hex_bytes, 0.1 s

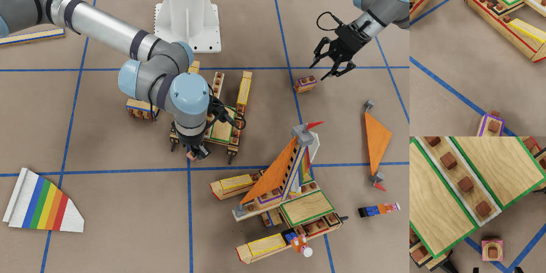R -7 741 290, 0 100 0, 67 0 -74, 43. L 424 718 573, -45 86 -23, -60 -10 79, 54. Camera 816, 4 91 41, 100 -5 0

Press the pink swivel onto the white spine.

8008008008008008008317D88088067E37FF87B62C
